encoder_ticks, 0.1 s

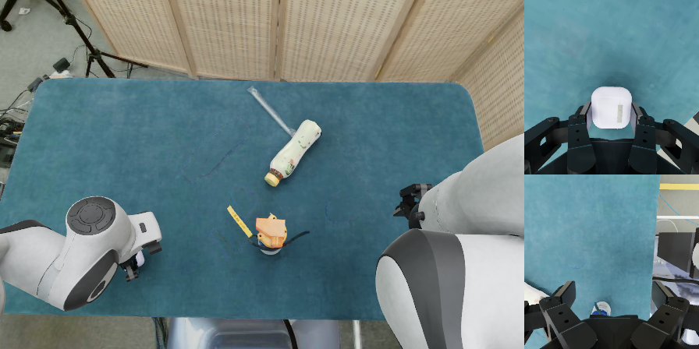R joints -1 -42 0 -154 -1 113 44, 329 -256 317, 1 -2 -100, -100 -1 -1, 85. L joints 22 2 -12 -164 34 160 -5, 316 309 46, -9 18 -98, -89 -46 0, 42. Camera 228 -19 855, 37 1 -93, 3 -100 0
2037,1575,2053,296,2039,3333,2547,85,2297,2070,1916,177,2439,3865,1988,42

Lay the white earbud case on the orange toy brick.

2037,1575,2053,296,2039,3333,2547,85,2223,1939,1862,160,2223,3758,2084,2
